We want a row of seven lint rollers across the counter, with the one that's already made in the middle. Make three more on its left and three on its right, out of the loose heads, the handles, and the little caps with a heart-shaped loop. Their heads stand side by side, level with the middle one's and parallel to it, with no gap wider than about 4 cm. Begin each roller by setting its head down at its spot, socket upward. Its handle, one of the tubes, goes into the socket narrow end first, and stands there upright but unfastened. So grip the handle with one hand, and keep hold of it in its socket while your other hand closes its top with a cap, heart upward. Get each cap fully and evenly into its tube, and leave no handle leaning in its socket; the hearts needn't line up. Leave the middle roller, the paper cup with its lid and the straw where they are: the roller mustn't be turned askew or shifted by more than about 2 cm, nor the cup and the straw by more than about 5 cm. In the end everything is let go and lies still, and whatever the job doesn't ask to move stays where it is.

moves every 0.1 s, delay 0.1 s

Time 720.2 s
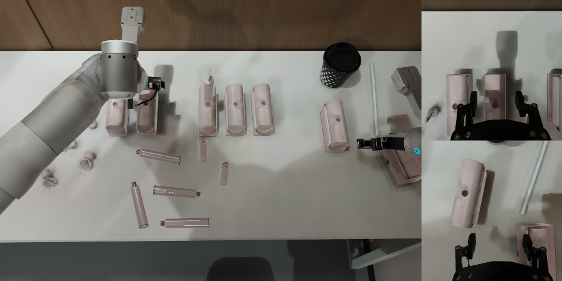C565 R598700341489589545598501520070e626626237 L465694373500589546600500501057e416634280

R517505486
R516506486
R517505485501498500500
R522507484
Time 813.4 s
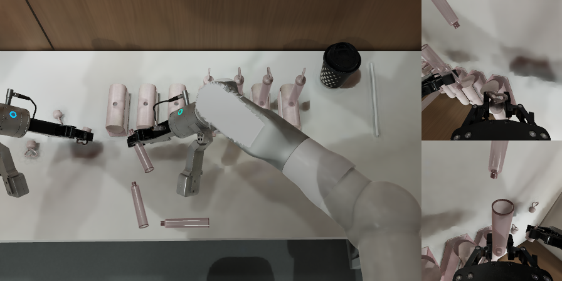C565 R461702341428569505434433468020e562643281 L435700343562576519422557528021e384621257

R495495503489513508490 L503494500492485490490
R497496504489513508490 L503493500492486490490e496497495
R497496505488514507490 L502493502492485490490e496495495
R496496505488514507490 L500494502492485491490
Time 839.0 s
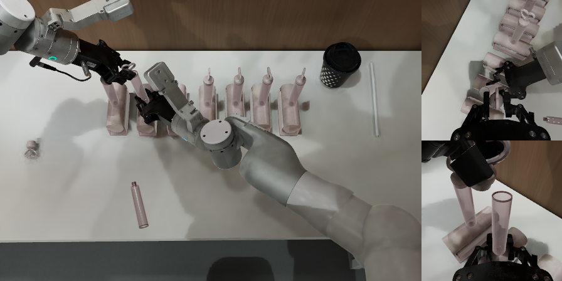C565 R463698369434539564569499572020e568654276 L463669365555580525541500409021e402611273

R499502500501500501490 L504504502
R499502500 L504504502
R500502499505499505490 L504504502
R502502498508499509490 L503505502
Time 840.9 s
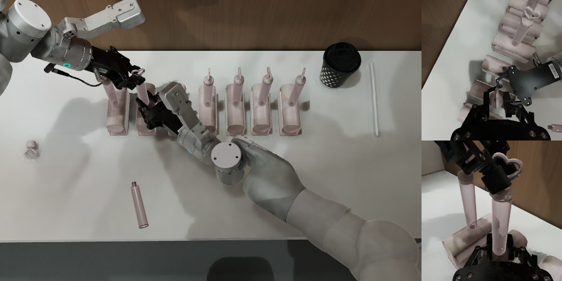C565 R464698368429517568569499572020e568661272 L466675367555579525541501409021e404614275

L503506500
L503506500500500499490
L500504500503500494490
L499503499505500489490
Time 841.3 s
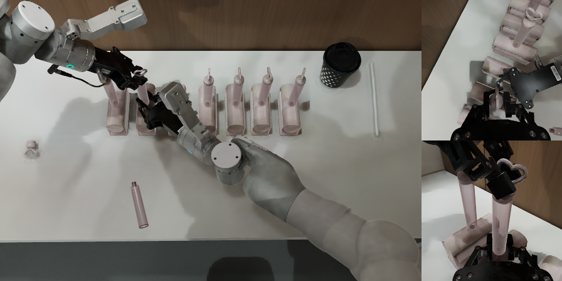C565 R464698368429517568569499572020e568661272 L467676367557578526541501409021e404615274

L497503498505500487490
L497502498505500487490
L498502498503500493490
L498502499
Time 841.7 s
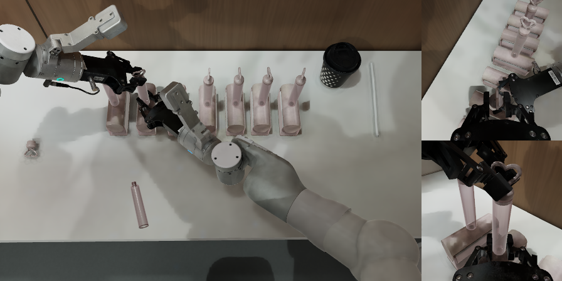C565 R464698368429517568569499572020e568661272 L466676367570565531540501409021e398620271

hold
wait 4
L499501500500500500515
L499501500500500500515
L499501500500500500512
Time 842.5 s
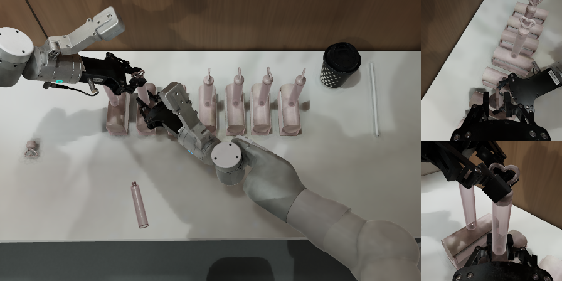C565 R464698368429517568569499572020e568661272 L466677367570565531540501408026e397621270

hold
hold
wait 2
R500501500500500500515 L498498499
R500501500500500500515 L496496498
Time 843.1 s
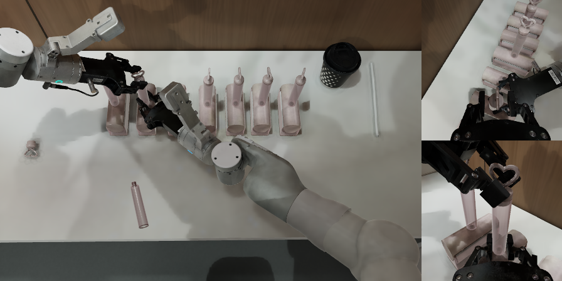C565 R464698368429518568569499572020e569661272 L466677367570565531540501408034e397621270

R511498491500500500522 L490489495500500500509
R521490484500501502513 L486484492500500500509
R523493479502498498507 L480479490502502503506
R518494477504494495500 L478476487504505505500
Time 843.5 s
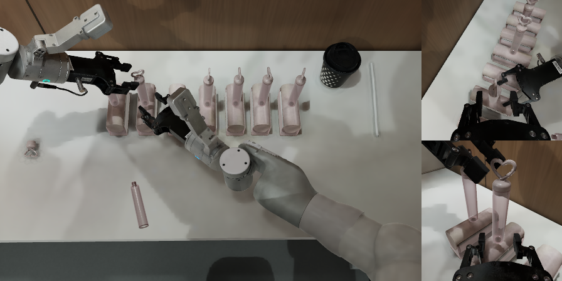C565 R469698363429519567568498573042e575661271 L461673364569565531540501408041e394619268

R510494487504496497500 L487483493503503503500
R504491494506493495500 L489490494504504506500
R500492490509489491500 L488494489506508510500
R502492491510488488500 L485494489507509510500
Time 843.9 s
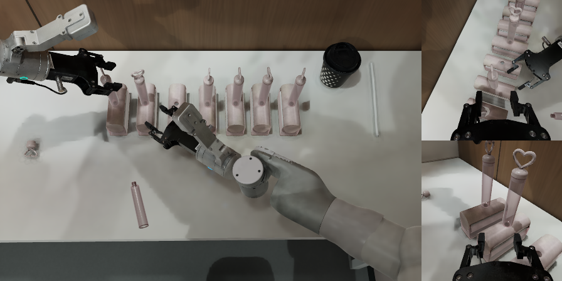C565 R472698355423523559557485580043e583657270 L453667360565570530531512406042e390615263

R499494490510488488500 L485499489507509511500
R498493492510488489500 L486503489506509511500
R497495491509487489500 L487504490506509511500
R497494492510487489500 L486507491506509511500
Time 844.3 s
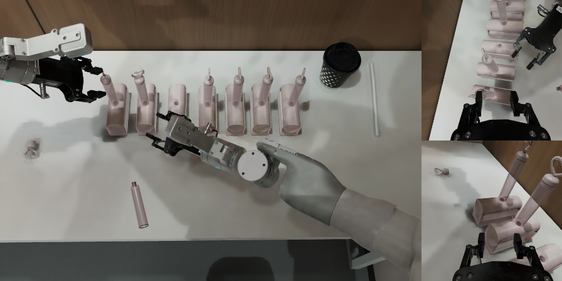C565 R471699350418531549539468586043e586651272 L447668357558576529517524404042e388612260

R497495493510488488500 L487508490506509511500
R497496493510488488500 L487510491506509511500
R495494492510487489500e497488506 L488510492506510511500
R494494491510487489500e496488506 L487511492505510511500
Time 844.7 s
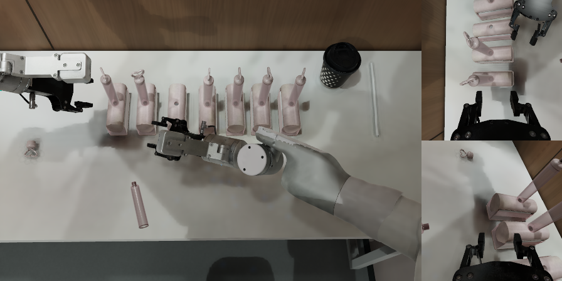C565 R471701344417543536511451586043e585644275 L440673353548583529497535406042e385610257

R494494493509488489500 L488512492505509511500
R494494492509487489500 L488513492506509511500
R494495492510487489500 L488512493506510511500
R495495492510487489500 L487512493505510511500
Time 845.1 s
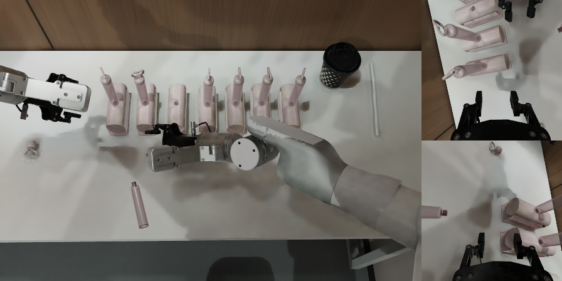C565 R469702340420553527489442581043e583640278 L435678350539587531480541411042e384610255

R494495491510487489500 L488512493505510510500
R494495491510487488500 L488513493505510510500
R493495489509487488500 L487513493505509511500
R493495489509487489500 L488513493505510511500
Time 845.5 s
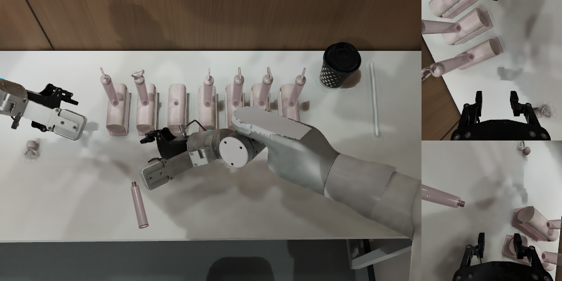C565 R468704336427565520464438570043e579633281 L429683348529590533461543418042e382610252

R493496490509486489500 L488512493505510510500
R493496489509486488500 L487513493505510510500
R494495490510487488500 L488513493505510511500
R494496490510487489500 L488513493504510511500
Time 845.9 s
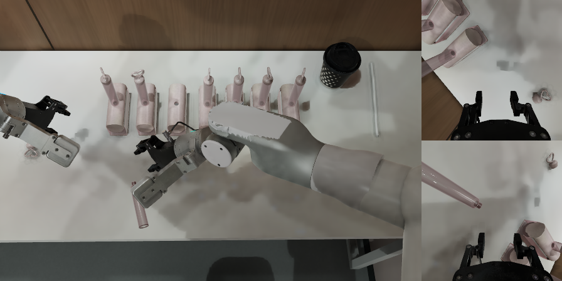C565 R467705331439578516438441551043e572626283 L422689345518591537441540430042e380610249

R494497488509486489500e485488503 L489512494504510510500
R494497487509486488500 L488512494504510510500
R493496488509486488500 L488512493504510510500
R493496488509486488500 L488512493504510510500
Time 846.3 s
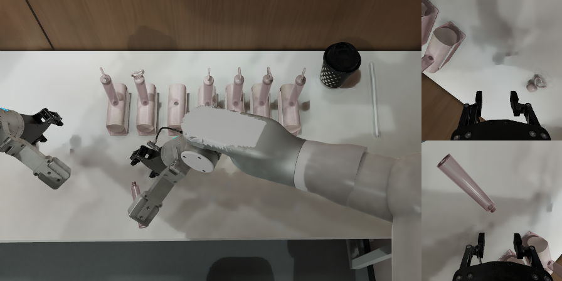C565 R466706326452586515419450531043e565620284 L416695343509591541425534443042e378611246

R494497488509486488500 L488512493504510510500
R495497488509486488500 L488512494504510510500
R494497487509486488500e483493499 L488512493504510510500
R495498487509486488500e484496499 L488513493503511510500
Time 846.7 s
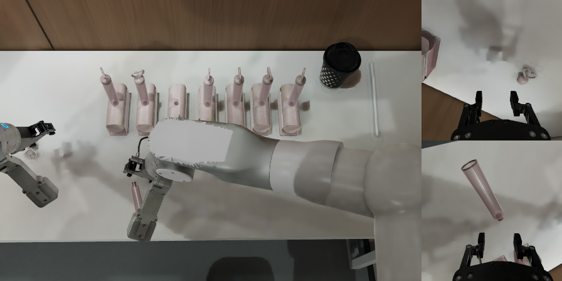C565 R465707323465592518408462513043e558616285 L410699342502589546414526455042e377612243

R492498484508487489500 L488513492503511510500
R494499484508486489500 L488513492503510510500
R495498488508487489500 L490512492503509509500
R497498492506492493500e491504499 L495508494502506505500
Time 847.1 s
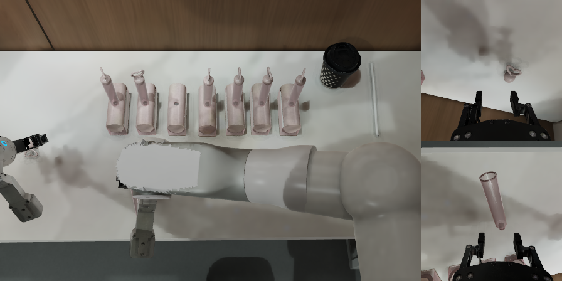C565 R464708317480595524402482490043e550614284 L404704340496585552405512472042e375614240

R496497493505493495500e495509500 L496507495501505504500
R496501490503493495500 L495506496501505505500
R494501489502492495500 L496507495501504505500e497509493
R496500491503493495500 L497506496501504504500e497509493
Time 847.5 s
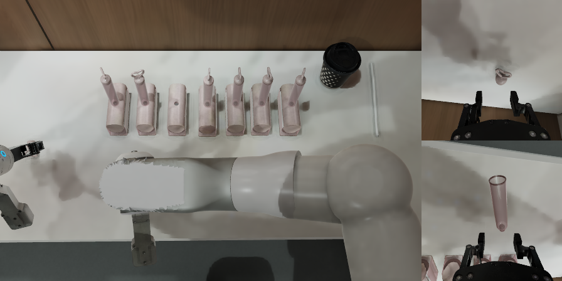C565 R463707315485595529402491480043e546615284 L401706338493583555402505479042e374615238

R497499494504494495500e494506499 L497506496501504503500
R497498494504494495500e495508500 L497505497501505503500
R495501490502494496500 L497505496501505503500
R496500492501496498500 L499504497501502502500
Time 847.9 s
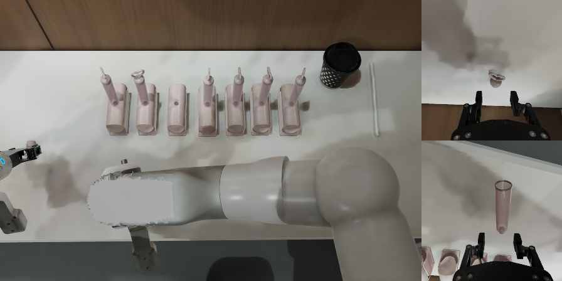C565 R463707314491594534404500474043e543616283 L399707338492582557401501485042e373617236

R497500495 L501502498
R498499498 L502501499
R498499498 L502501499
R498499498
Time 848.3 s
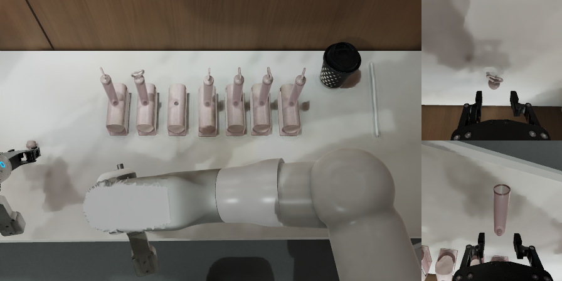C565 R463707313491594534404500472043e543616283 L399708337491581557401500485042e373617235

R498499498
R498499498
R498499498
R499500498
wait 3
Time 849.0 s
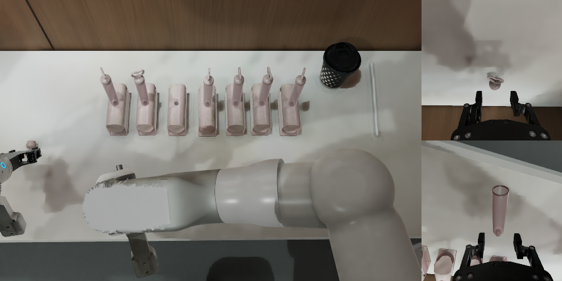C565 R463707313491594533404500472043e542617283 L399708337492581557401500485042e374618237

hold
R498512504 L499510507
R497524508 L497521515
R499529508 L497523515
R499526505 L497520512
R499515502498500500460 L499511507499500500460
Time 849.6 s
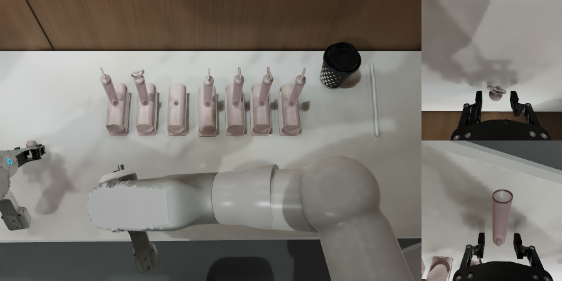C565 R461716316490593534404500471043e541623283 L398716343492581558401500485042e376618242

R500506499498500500460 L499504502499500500460
R500501500500500500470 L500500501500500500470
R500501499500500500481 L500500501500500500479
R500501499500500500481 L500500500500500500479
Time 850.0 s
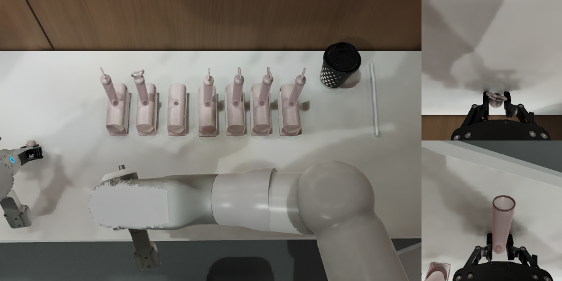C565 R461717316490594533404500471020e542626283 L398717343491582557401500485022e376618244

R500501499500500500481 L500500500500500500479
R501490501499502502490 L502489501499499499490
R501479502498504503490 L504478501499498498490
R503477511498509507490 L510474506500495495490e498498495
R503481515497513511490 L514479507498492493490
R505487515495515512490 L517484506497492492490
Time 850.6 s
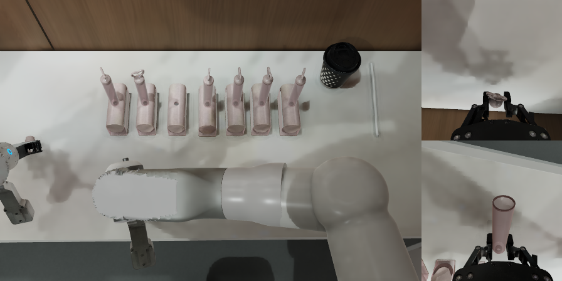C565 R462711318485594530402490483020e547625284 L401710343492584553403506477022e376617244

R504489513495515513490 L517485506497492492490
R504493512494515513490 L516483507498491492490
R504494511494515512490 L516484507498492492490
R504494511494515512490 L516484507497492492490
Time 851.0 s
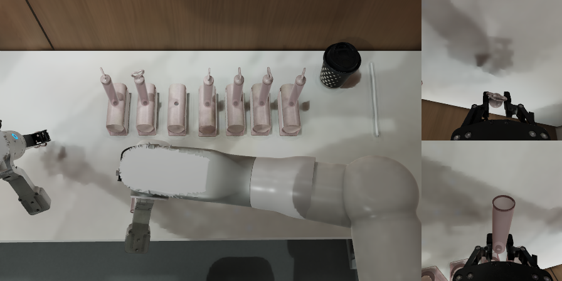C565 R463707323475592529404473503020e555627285 L408706344496588548407514466022e378616246

R504495511494514512490 L516484507497491492490
R504495512494515512490 L517484508498491492490
R504495511495515512490e519518497 L517485507497491492490
R504495511495515512490e519519496 L517484506497491492490
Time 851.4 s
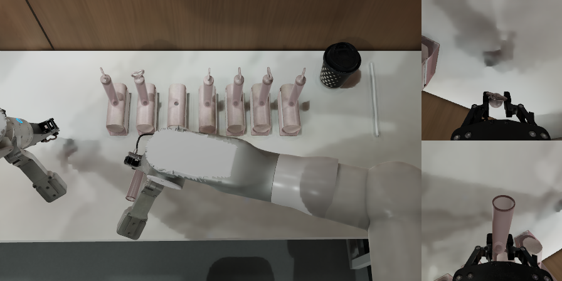C565 R465705328465589529413458525020e563631284 L415701345501591542415523453022e380615250

R504496510494515513490 L517484507497491491490
R504495511494515513490 L517484507497492491490
R505496511494515512490 L516484507497491492490
R505496511494515512490 L517484506497491492490
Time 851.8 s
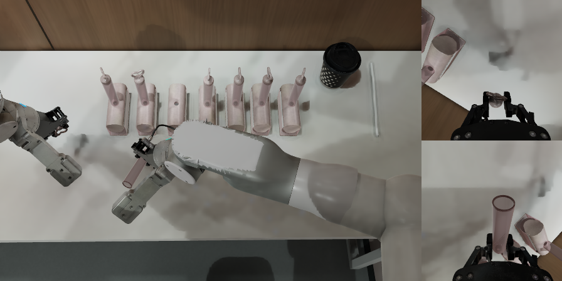C565 R466702333455584531430445546020e569638282 L422696346508593537426530440022e382614253

R505495511495515512490 L517484506496491492490
R505495511495515512490 L517484506496491492490
R505496510494515512490 L517484507497491491490
R505496511494515512490 L517484506496492491490
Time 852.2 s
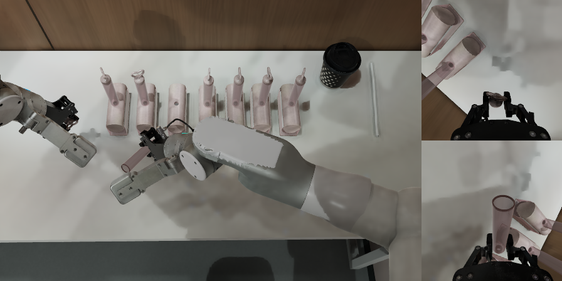C565 R468700338448577537453439563020e574644279 L429690348514594531438533429022e385613257

R505495511495515512490 L517485506496491492490
R505495511495515511490 L518485506496491492490
R506496510494515511490 L518485505496492491490
R506495510494515512490 L517485506496491491490
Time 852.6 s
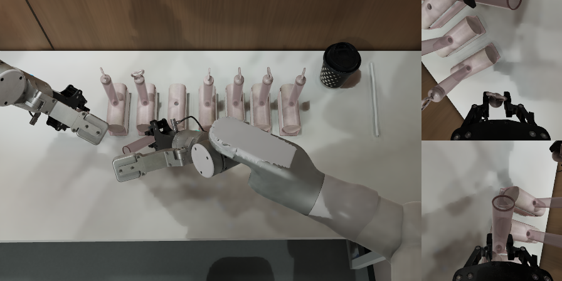C565 R470697343444570544483438576020e577651275 L437684349524593527455535418022e387612260

R506495511494515512490 L517486505495491491490
R506495511494516512490 L519487505495492491490
R506494511495516512490 L518487506495491491490e509492508
R505495510495515511490 L519488505495491492490e509490508
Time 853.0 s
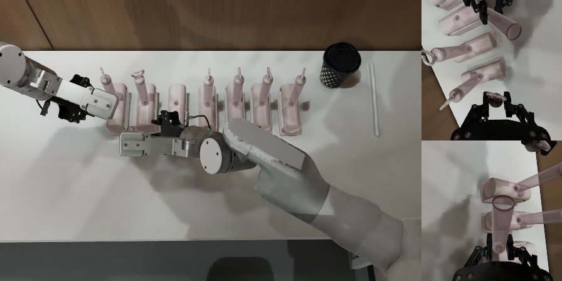C565 R473695348444564552509442581020e578658272 L444679350532592523469533411022e390612263

R504495510494515511490 L516486507496491493490
R504495510494515512490 L518487507495492492490
R505496509494515512490 L518487507495492491490
R506498509494515512490 L519489506495491491490
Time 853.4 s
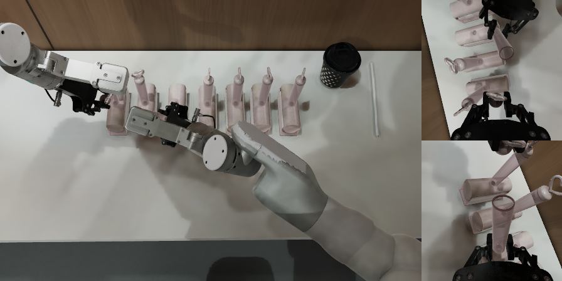C565 R476692353447558561539453579020e574666267 L453674353541589520486527405022e394610266

R506498509494515512490 L518489506494491491490
R506499509493515511490 L519489508494492491490e510495508
R506500509494515511490 L518490509495492492490e511495508
R506501509494516511490 L516491510495491493490
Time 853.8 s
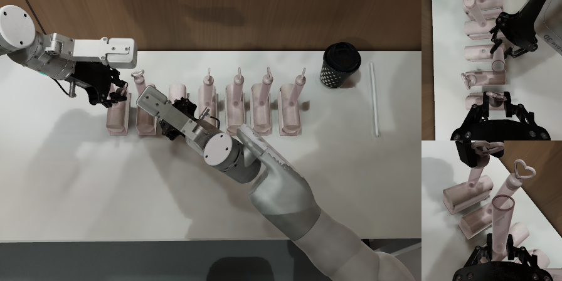C565 R479690358452554569563467570020e568674261 L461670355550585517502519402022e398610269

R507504508493516511490 L518492510495491492490
R506504508493516511490 L519494511495492491490
R507506507493515510490 L517495511495492492490
R503505503495509507490 L510497508497495495490
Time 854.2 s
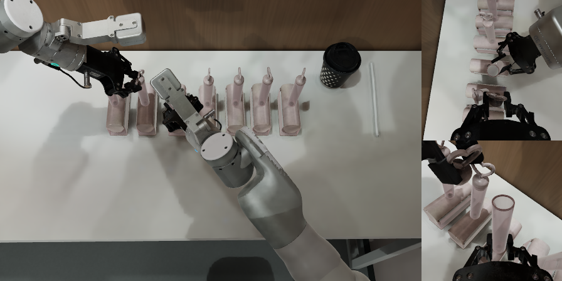C565 R482691361460553575581483556020e559680255 L468667359557580517516510402022e401611272

R503505502496507506490 L509498507498496496490
R504505503496508505490e495501498 L509499508497495496490
R503505503496508505490e497500500 L509499507497496496490
R502502504498506503490 L507499506498497496490
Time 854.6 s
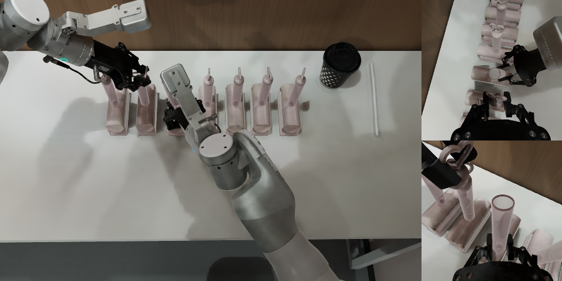C565 R483694362464555576588493547020e554682253 L471667361561578517522505403022e404612274

R501498504500503502490 L504499504e503496502
R500500502499503503490 L504500504499498498490e504495502
R502503502498505503490 L503499506499497499490
R502504502498505504490e502499502 L504499506499497498490
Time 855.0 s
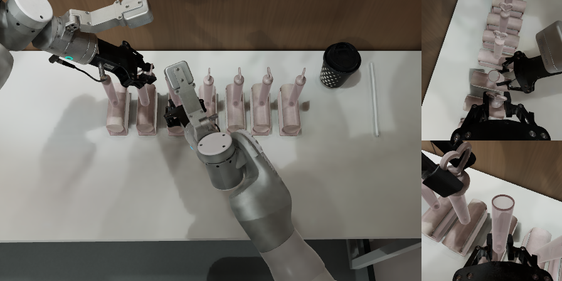C565 R484693363466554577590496542020e553682252 L473667363563576517525502403022e406612275

R502504501498505504490e506497505 L504499505499497498490
R504501503 L503500503
R500495503 L502499501
R500496503
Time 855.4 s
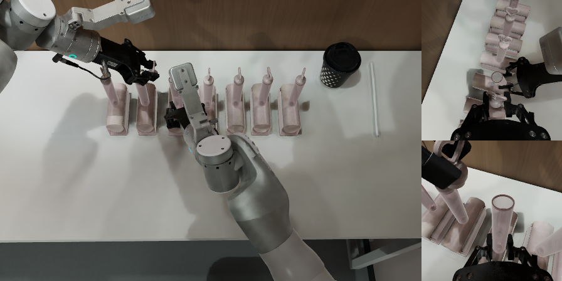C565 R484695363468555577593501538020e553682252 L474667364563575518528500404022e407612276

R500496503
R500496503
R500497502
hold
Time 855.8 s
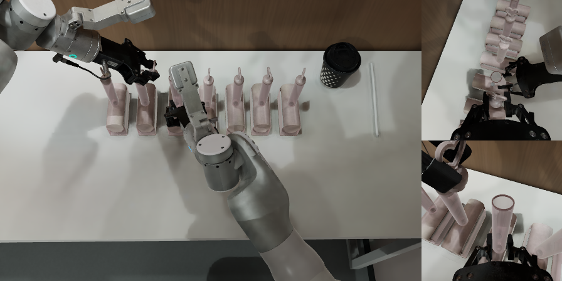C565 R484695363468555578593500538020e553681253 L474667364564575519528500404022e407612276

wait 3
R497502506
R495505513501499499490 L500500501
R494506512 L501500501
R496505509 L502500501
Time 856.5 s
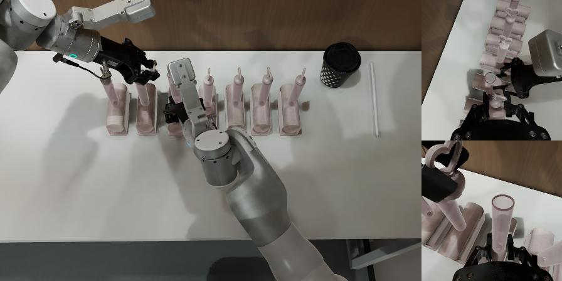C565 R483696367469554578593499538020e553679256 L475667364564575519528500404022e407612276

R497505505e507493510 L504501501
R498504503e510493510 L505501502
R502504504 L506501502
R500505502 L507501503500500499490
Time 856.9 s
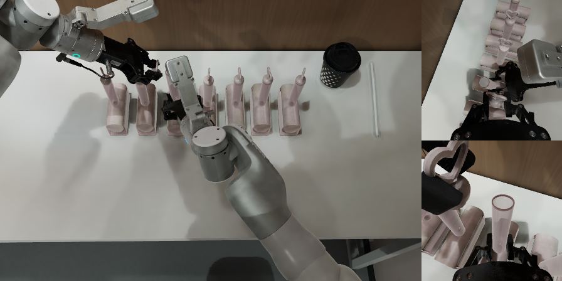C565 R482697369468554578592499538020e555677258 L476667365564575519528500404022e408613277

R500505502 L507503503
R499503502501500501490 L508504503
R500502500505500503490e513501500 L508505503
R500503497507500503490e517503497 L507505503501501499490
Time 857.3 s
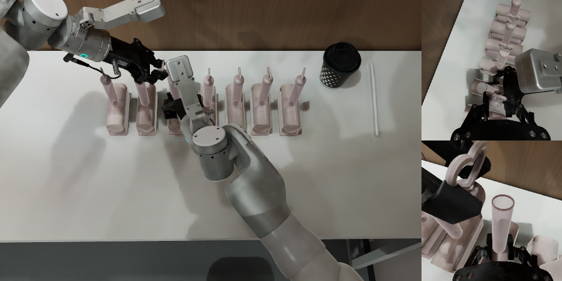C565 R482698370467550580593501538020e556677259 L479668365564574518528500404022e410614278

R502505496507500502490 L506505503
R500504495505499502490 L504503502
R501507494505499502490 L504503501
R500505494507500503490 L504505502
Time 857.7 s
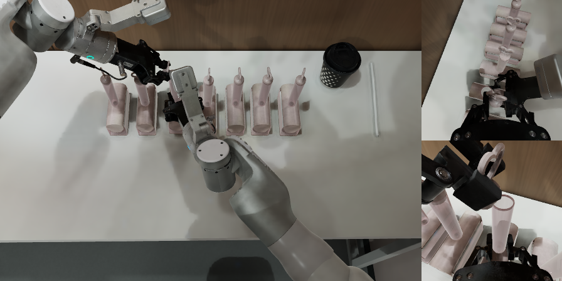C565 R483697370466542584593499538020e560678257 L481670366565574518527500404022e411615279

R499508493506499503490 L504506502
R499507494503499502490e508503496 L503503501
R501506496
R500503497
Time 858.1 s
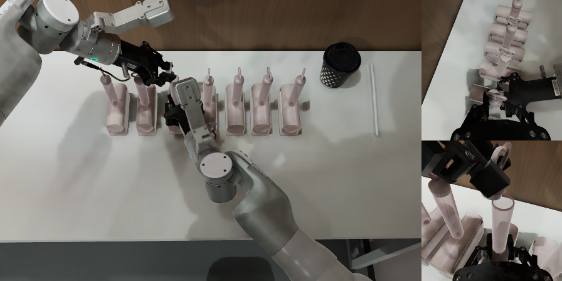C565 R483698369465534587593500538020e563680255 L482671366565574519527500404022e412615279

hold
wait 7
L501505501
L501509501
L501510500
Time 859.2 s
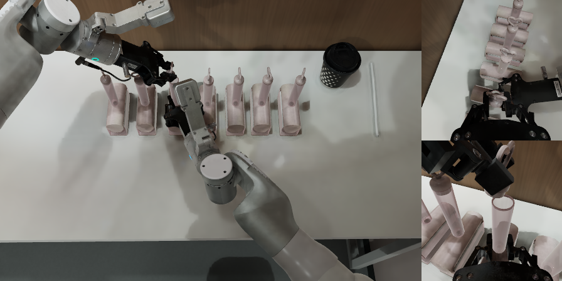C565 R483698368464534587592499538020e563680255 L483673367565573519527500404022e413616279

L501508500
L501507500
L502506500
L503505500
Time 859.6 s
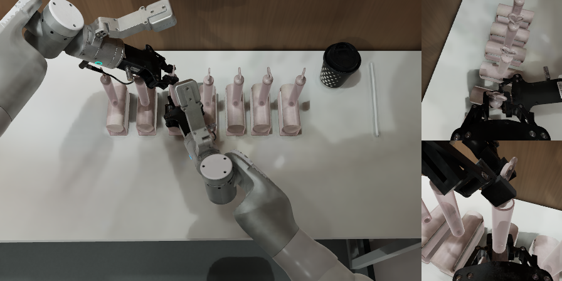C565 R483699368464534587592499538020e563680255 L484675367566573519527501404022e413617280

L502506500500500500490
L501505500500500499490
L500504500502500494490
L499503500503500490490
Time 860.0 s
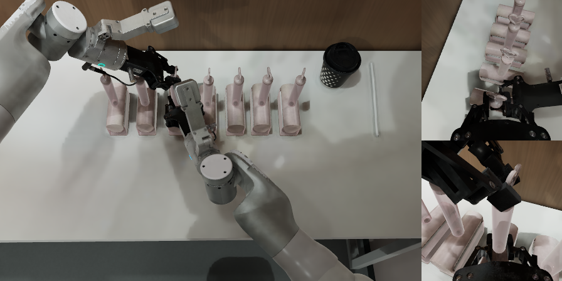C565 R483699368465534587593499538020e563680255 L485676367567572519527501404022e413618280

L497503499501499494490
L498502499
L499502499
L498502499
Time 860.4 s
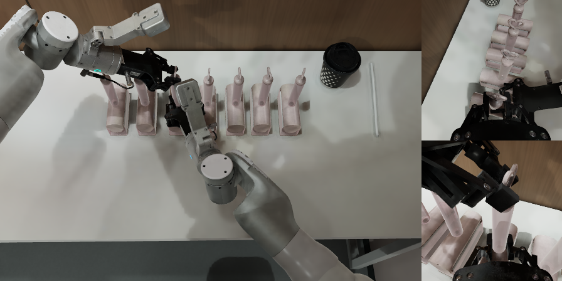C565 R483699369465534587593499538020e563680255 L485676367572566521528501404022e411621279

L498502499
L499502499
L499502499
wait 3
L500501499500500500514
L500501499500501500514
L500501500500501500512
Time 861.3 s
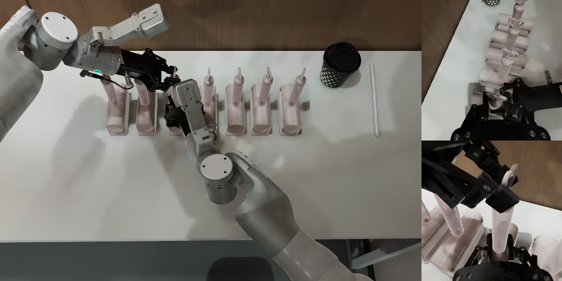C565 R482699368464534587592499538020e563680255 L484677367572566521528500404027e410621278

R503500502 L501497502
R503500502 L501497501
R503500502 L501498500
R502500502 L501498500
R502500502500501500514 L498496500
R502500501500501500514 L496495499
